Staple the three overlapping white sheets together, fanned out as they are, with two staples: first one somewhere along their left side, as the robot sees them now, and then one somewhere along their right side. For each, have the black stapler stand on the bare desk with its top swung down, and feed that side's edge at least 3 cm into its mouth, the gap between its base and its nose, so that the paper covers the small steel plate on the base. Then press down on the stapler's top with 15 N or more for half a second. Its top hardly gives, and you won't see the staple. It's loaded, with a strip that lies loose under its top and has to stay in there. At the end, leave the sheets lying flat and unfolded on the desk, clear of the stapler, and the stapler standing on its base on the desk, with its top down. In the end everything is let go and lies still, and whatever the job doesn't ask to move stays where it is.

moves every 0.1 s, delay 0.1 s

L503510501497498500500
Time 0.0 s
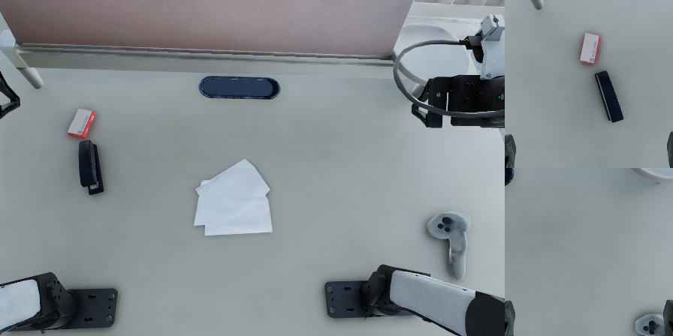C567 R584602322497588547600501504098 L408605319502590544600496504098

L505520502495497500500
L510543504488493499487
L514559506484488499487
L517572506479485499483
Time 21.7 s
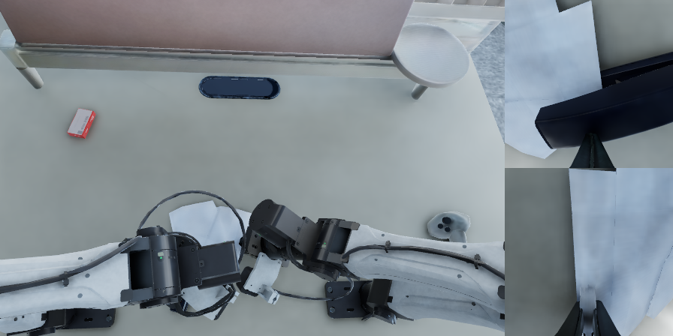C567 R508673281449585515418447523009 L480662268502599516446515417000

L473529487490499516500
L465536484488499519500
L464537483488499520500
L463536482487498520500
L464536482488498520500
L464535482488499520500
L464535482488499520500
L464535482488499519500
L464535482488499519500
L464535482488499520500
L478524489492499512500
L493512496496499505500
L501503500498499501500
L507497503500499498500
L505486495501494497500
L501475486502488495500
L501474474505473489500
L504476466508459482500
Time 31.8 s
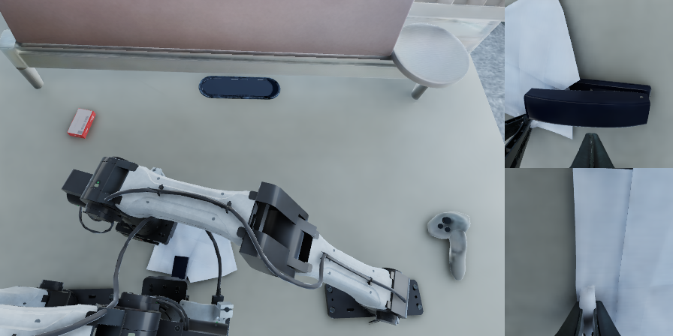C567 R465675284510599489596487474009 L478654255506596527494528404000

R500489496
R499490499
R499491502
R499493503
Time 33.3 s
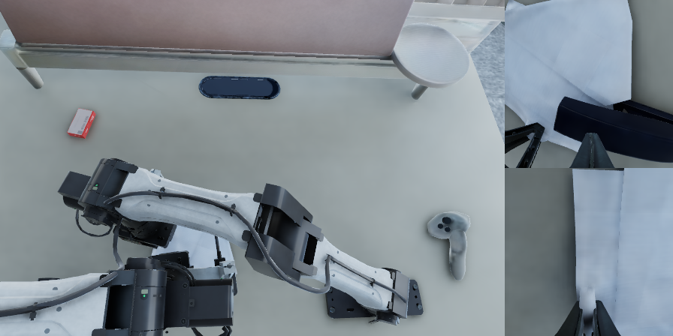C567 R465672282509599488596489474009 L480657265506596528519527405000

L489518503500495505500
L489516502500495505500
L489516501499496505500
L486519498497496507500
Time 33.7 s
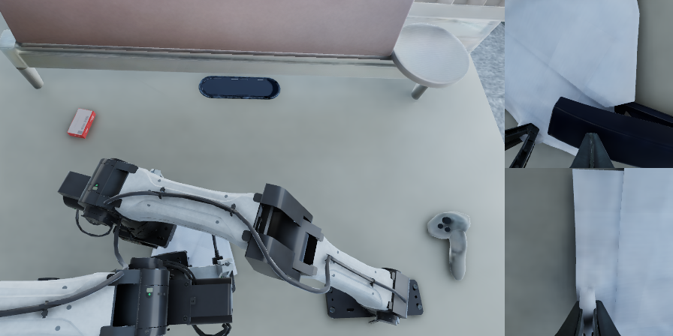C567 R465672282509599488596489474009 L478660265503596528520527406000

L482522495495496509500
L476526491493496512500
L470530488491496514500
L464535484488496517500
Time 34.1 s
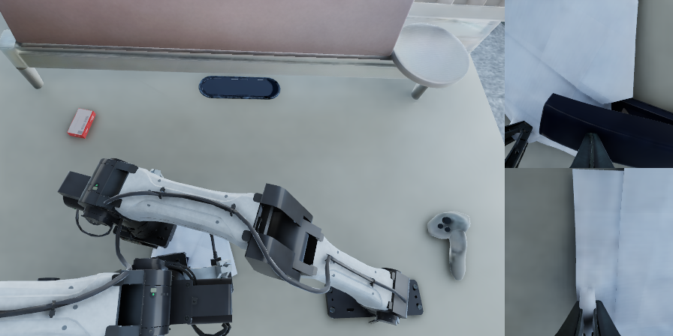C567 R465672282509599488596489474009 L477662264501596526520526406000

L459540480486496520500
L462539480486496519500
L462537481486496518500
L462536481486496518500
L462536481486496518500
L462536481486496518500
L462536481486496518500
L467532484488496515500
L472528487490496513500
L485516495496496506500
L498505504501497500500
L499500506503497500500
L501493508504497498500
L498483488503502500500
L496473468503506501500
L499476461501508499500
L501485466500505497500
L500494482
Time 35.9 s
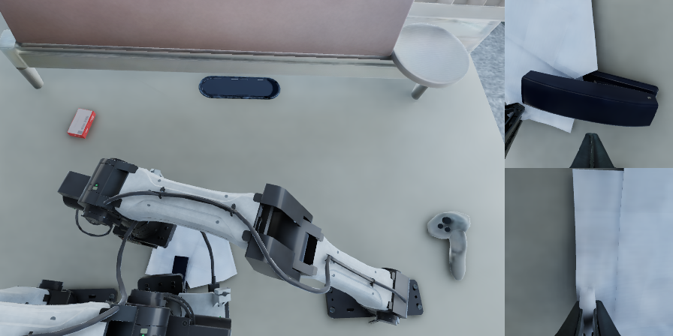C567 R464672282508599488596489474009 L476655255500596528509528404000

L501497492
L502498498500497498500
L501499499
hold
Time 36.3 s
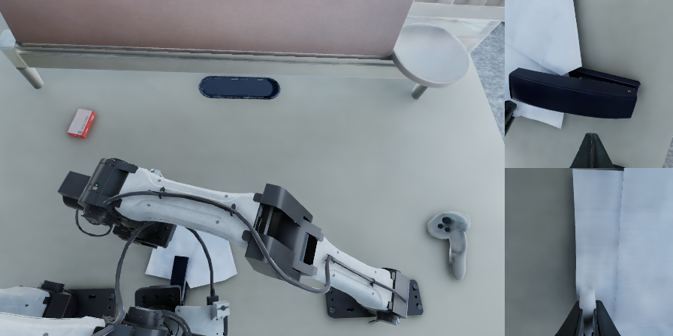C567 R464672282508599488596489474009 L476654252501596528508527404000

hold
hold
hold
hold
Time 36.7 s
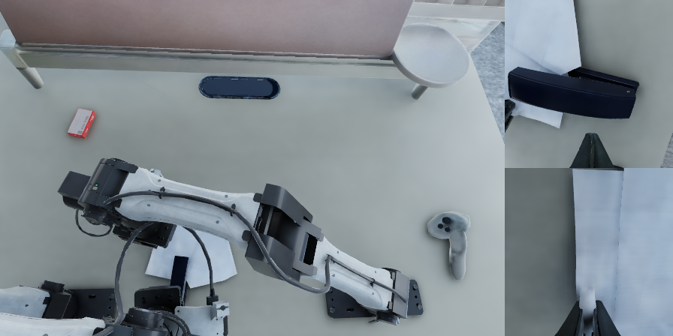C567 R464672282508599488596489474009 L476654251501596528510527404000

hold
R502500509502500501492
R504501518503499502492
R510501536507497504492
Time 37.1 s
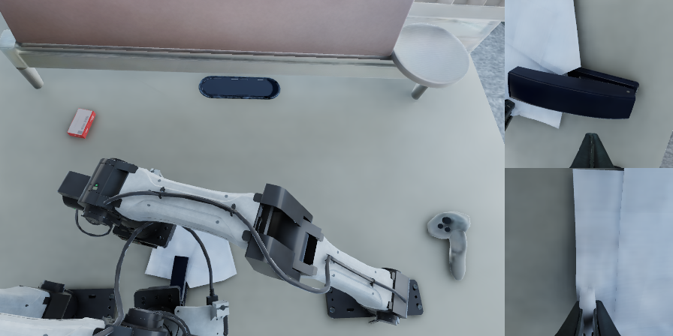C567 R464672282507599489596490474009 L476654251501596528510527404000

R519501552511496505492
R523498557510495504492
R525500556508494502492
R520502539504493500492
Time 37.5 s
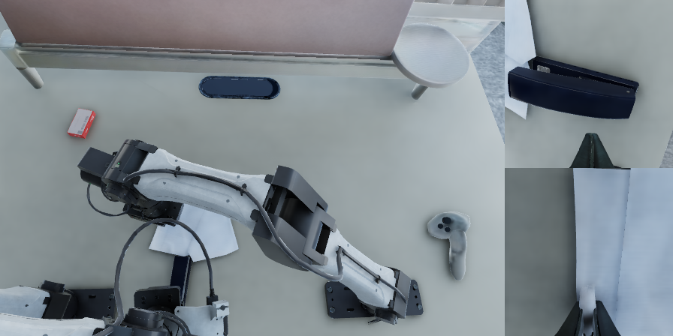C567 R466674296500600496597499474009 L476654251501596528510527404000

R516503526503493499492
R513503515502494498492
R511503509502496498492
R510503507502498497492
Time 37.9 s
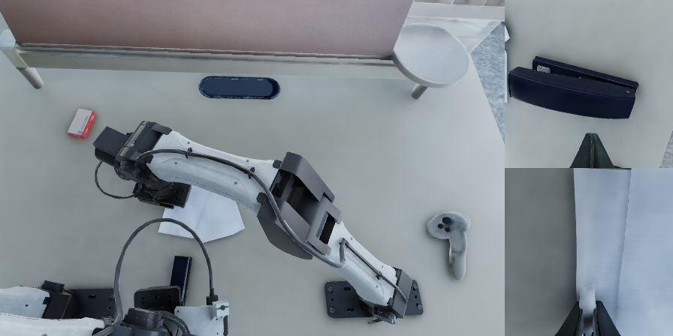C567 R468675303498600498598501479009 L476654251501596528510527404000

R510502507502499497492
R510502507502499498492
R510502507
R510502506
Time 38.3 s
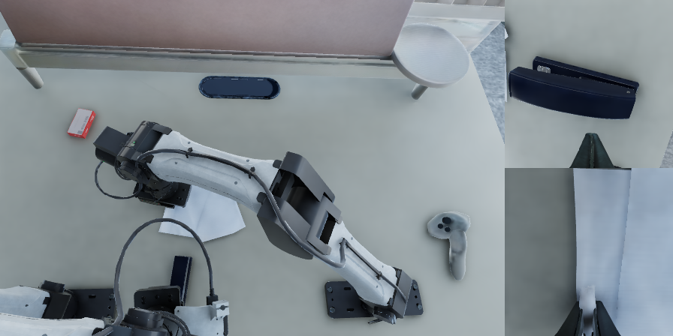C567 R468675303498600498598501480009 L476654251501596528510527404000

R509502505
R506502504
R504502501
R502502500
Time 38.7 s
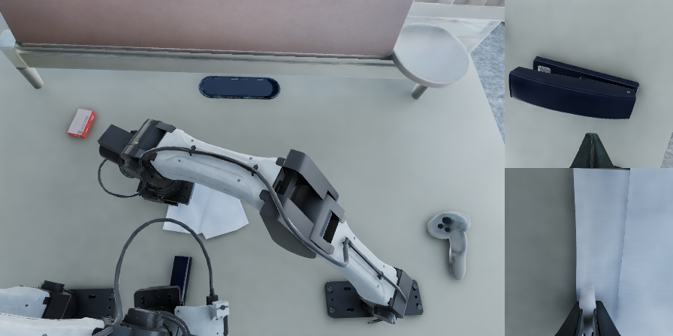C567 R469675305499600499598501481009 L476654251501596528510527404000

R502502500
hold
hold
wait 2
R500501499499500499527 L498496501500500500514
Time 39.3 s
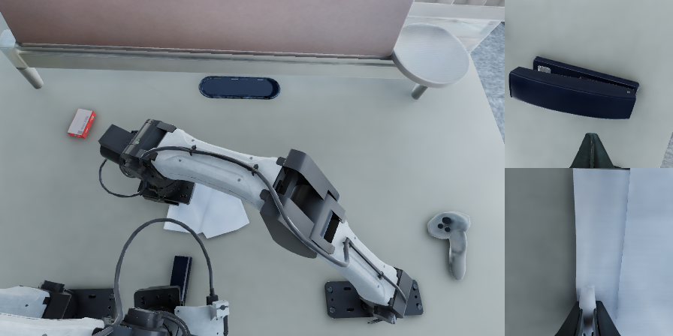C567 R470675305500600500598500481009 L476654251501596528510527404000

R500501499499500499527 L495493503500500500509
R500493500499500499518 L489485506500500500526
R498486498 L484479509500500500519
R502466498499499502507 L482475511500500499531
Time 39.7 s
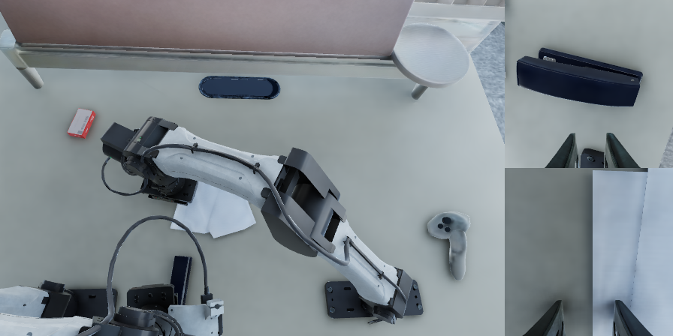C567 R472674306503600500598497480034 L473651252501596528510528404024

R506450501500499505507 L482474512500500499522
R521436503501499506516 L487480511500499499518
R529420507503499509513 L491487509500500500509
R527427504503498509512 L496495506
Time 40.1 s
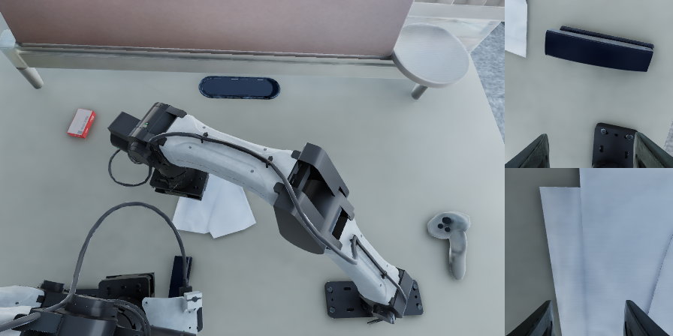C567 R480665307507600498597492479050 L467642254503596528510527404057

R520445501502498508506 L498499505
R508471496500497505500 L499501504
R500485493499497503500 L499501504
R495489493499497504500 L499501503
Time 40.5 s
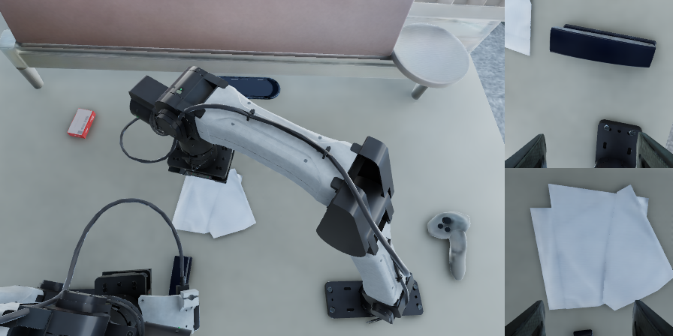C567 R488651310503600500598497478058 L466641255503596528509527404059

R494489493499498504500 L499501503
R494488493499498504500 L499501502
R494488494499498504500
R493488494500499505500
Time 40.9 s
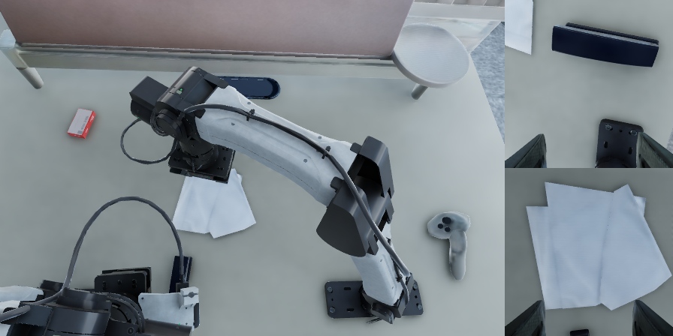C567 R489651310504600500598496479058 L466641256502596528509527404059

R492489495500499505500
R493490497500499504500
R495494499
R497497499
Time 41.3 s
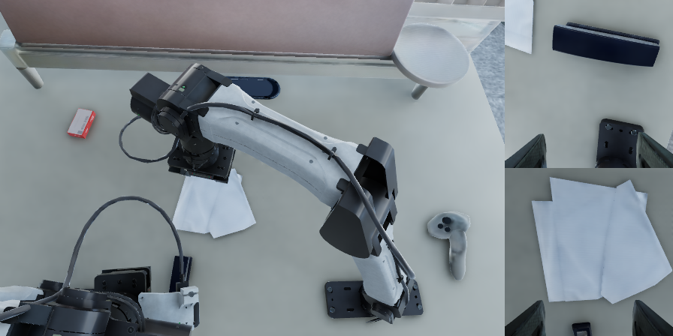C567 R488648309501600499598499480058 L466641256502596528509527404059

R498499499
hold
hold
hold
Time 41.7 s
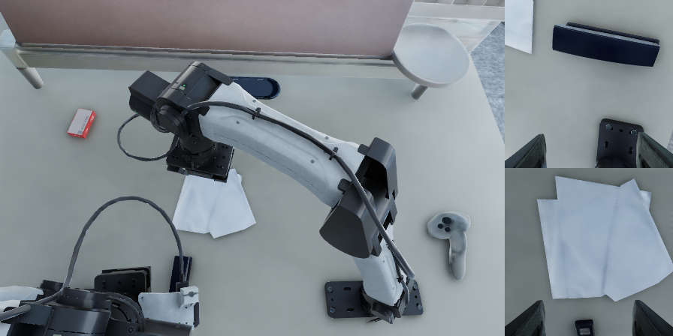C567 R487648309500600499598500480058 L466641256502596528509528404059

hold
hold
hold
hold
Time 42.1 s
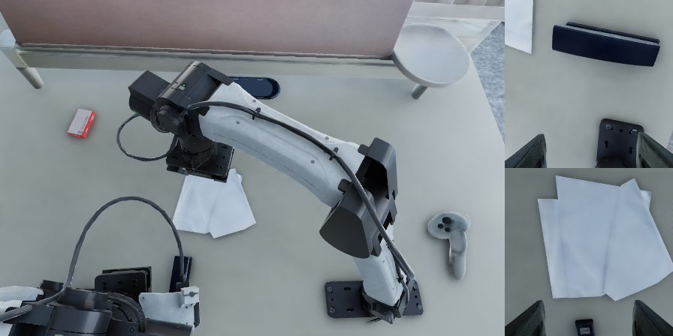C567 R487647309500600499598500480058 L466641256502596528509528404059

hold
hold
hold
hold
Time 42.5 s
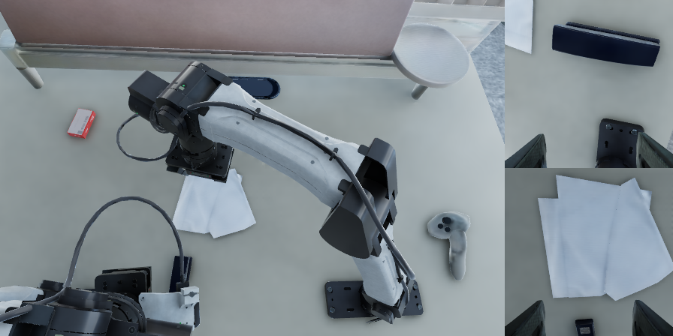C567 R487647309500600499598500480058 L466641256502596528509528404059

hold
hold
hold
hold
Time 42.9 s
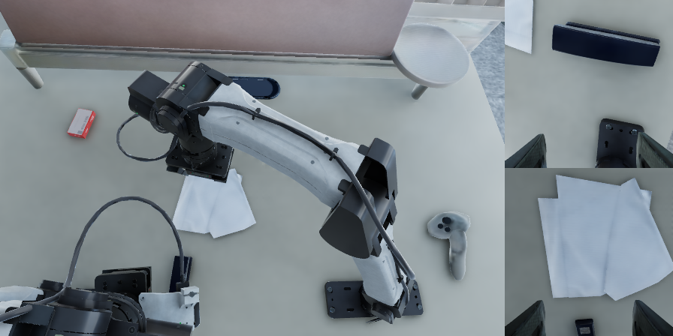C567 R487647309500600499598500480058 L466641256502596528509528404059

done
